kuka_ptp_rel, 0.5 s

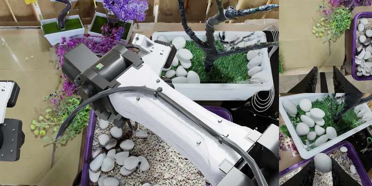R joints 44 116 99 -73 46 68, 359 -43 159, 49 -51 -70, -48 -83 27, 27. L joints 7 67 58 -61 10 9, 251 234 169, 36 -12 -93, -8 -99 10, 26. Camera 36 6 762, 46 0 -89, 0 -100 0

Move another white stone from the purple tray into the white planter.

R: PTP_REL {A1 -2.47, A2 -0.25, A3 -6.05, A4 10.60, A5 -1.12, A6 -6.53}
R: GRIP(0.0)
L: GRIP(25.9)
